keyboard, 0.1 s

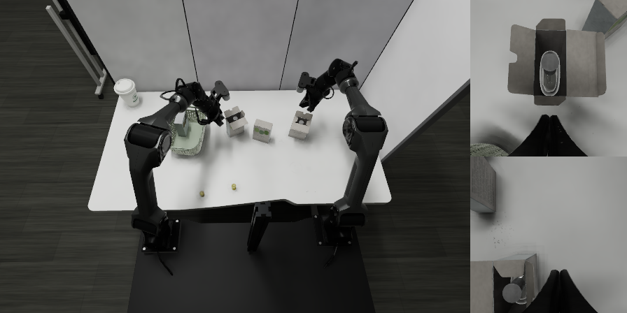R 271 782 674, -38 91 18, 34 -4 94, 0. L -63 788 612, 40 89 22, 48 0 -87, 0. Camera 934, -1 88 48, 100 1 0

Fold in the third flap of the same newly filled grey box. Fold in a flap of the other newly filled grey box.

R> a1 f5 s2 L> d3 f7 w1
